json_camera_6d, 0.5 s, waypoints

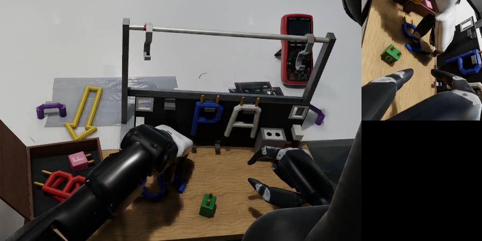R 125 91 788, -84 5 55, -2 -100 5, 24, tips -6 89 168, -6 137 177, -16 96 119, -34 97 119, -51 98 109. L -12 110 910, -11 71 70, 40 -61 68, 23, tips -14 95 169, -15 144 176, 1 103 122, 22 107 121, 38 110 118. Camera 719, 10 -71 -70
{"right": {"position": [0.125, 0.091, 0.788], "rotation": [-0.547, -0.029, -0.836, -0.022, -0.999, 0.049], "gripper": 0.024, "thumb": [-0.006, 0.089, 0.168], "index": [-0.006, 0.137, 0.177], "middle": [-0.016, 0.096, 0.119], "ring": [-0.034, 0.097, 0.119], "little": [-0.051, 0.098, 0.109]}, "left": {"position": [-0.012, 0.110, 0.910], "rotation": [-0.908, -0.357, 0.220, 0.404, -0.607, 0.684], "gripper": 0.023, "thumb": [-0.014, 0.095, 0.169], "index": [-0.015, 0.144, 0.176], "middle": [0.001, 0.103, 0.122], "ring": [0.022, 0.107, 0.121], "little": [0.038, 0.110, 0.118]}}

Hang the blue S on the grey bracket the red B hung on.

{"right": {"position": [0.125, 0.091, 0.788], "rotation": [-0.546, -0.030, -0.837, -0.019, -0.999, 0.048], "gripper": 0.029, "thumb": [-0.006, 0.090, 0.168], "index": [-0.006, 0.137, 0.177], "middle": [-0.016, 0.096, 0.119], "ring": [-0.034, 0.097, 0.119], "little": [-0.051, 0.098, 0.109]}, "left": {"position": [-0.011, 0.111, 0.910], "rotation": [-0.907, -0.353, 0.230, 0.410, -0.608, 0.680], "gripper": 0.000, "thumb": [-0.013, 0.100, 0.168], "index": [-0.014, 0.138, 0.175], "middle": [0.001, 0.103, 0.122], "ring": [0.022, 0.107, 0.121], "little": [0.038, 0.110, 0.118]}}
